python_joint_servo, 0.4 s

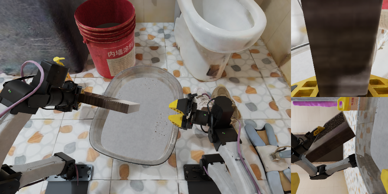R joints 5 37 25 -1 -70 76, 173 -139 258, 25 97 -7, 3 -8 -100, 94. L joints -28 62 86 -79 -5 -101, 214 215 306, 55 -18 -82, 79 -21 57, 32. Camera -159 -40 856, 56 1 -83, 0 -100 -1
right.servo_j([0.085, 0.649, 0.444, -0.010, -1.229, 1.318])
right.gripper.move(0.094)
left.servo_j([-0.481, 1.089, 1.497, -1.374, -0.092, -1.755])
left.gripper.move(0.032)

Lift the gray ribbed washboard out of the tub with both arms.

right.servo_j([0.085, 0.647, 0.448, -0.027, -1.221, 1.312])
left.servo_j([0.384, 1.000, 1.410, -1.170, 0.364, -1.025])
left.gripper.move(0.000)
